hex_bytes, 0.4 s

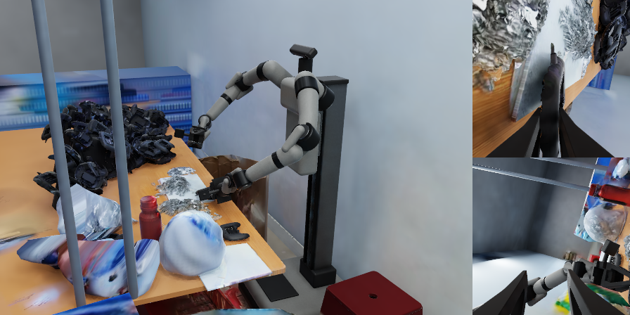R -192 608 1923, -10 -27 -96, -21 95 -25, 35. L -104 782 1717, -53 44 72, -24 -90 37, 15. Camera 832, 0 34 94, 100 0 0

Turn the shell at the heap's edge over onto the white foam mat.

7FA8107F18068138009A47FC79F835800800800E6A
